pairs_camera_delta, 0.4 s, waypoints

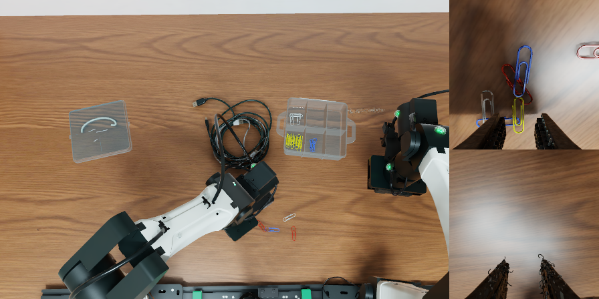R 332 77 795, 3 35 94, 99 12 -8, 17. L 20 162 870, 5 33 94, 59 75 -29, 17. Camera 897, -3 -34 -94

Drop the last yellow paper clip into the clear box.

R: position x=+0 y=+1 z=+0 rotation rx=-0.4 ry=+0.2 rz=-0.2 grip=+1 | L: position x=-4 y=+5 z=+7 rotation rx=-1.0 ry=-1.8 rz=-0.3 grip=+1
